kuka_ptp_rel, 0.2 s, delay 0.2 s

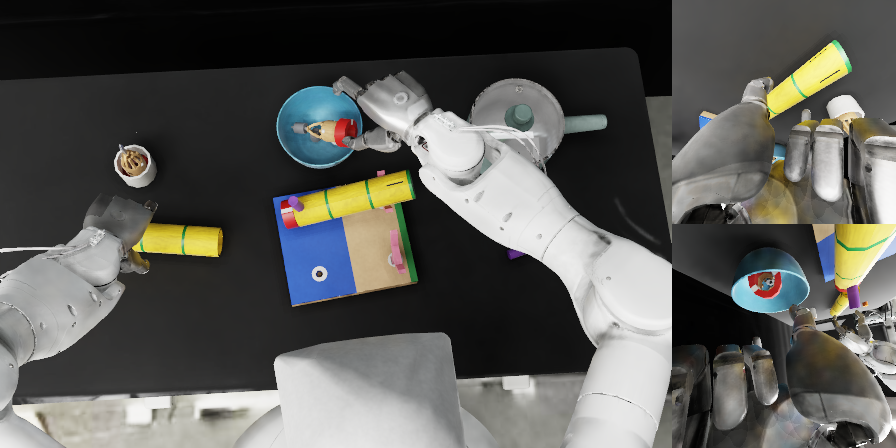R joints 80 -34 0 69 -101 -8 -3, 615 -48 138, 30 43 -85, -93 -7 -37, 68, tips -65 -52 201, -62 -132 200, -30 -76 98, -10 -80 92, 9 -86 81. L joints 127 -44 -77 97 -80 -20 -12, 462 315 72, 4 11 -99, 99 -10 3, 67, tips -54 58 197, -54 137 197, -25 80 96, -5 82 91, 13 87 82. Camera 124 27 1283, 26 -3 -96, -11 -99 0

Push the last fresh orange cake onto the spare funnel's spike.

R: GRIP(69.9)
L: PTP_REL {A1 6.81, A2 -6.98, A3 -10.96, A4 4.63, A5 8.33, A6 -7.33, A7 -1.94}
L: GRIP(69.7)
